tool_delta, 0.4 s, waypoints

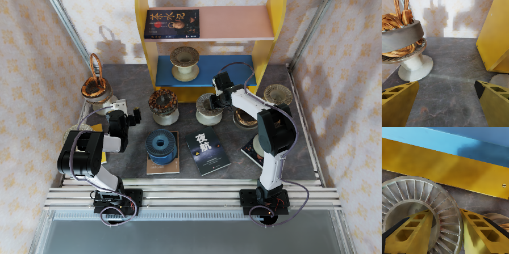R 123 866 614, -11 88 46, 97 0 23, 41. L -327 860 568, -15 38 91, 99 1 15, 93. Camera 949, -1 87 48, 100 1 0

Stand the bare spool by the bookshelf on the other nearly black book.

R510499462500500500459 L500500500500500500500
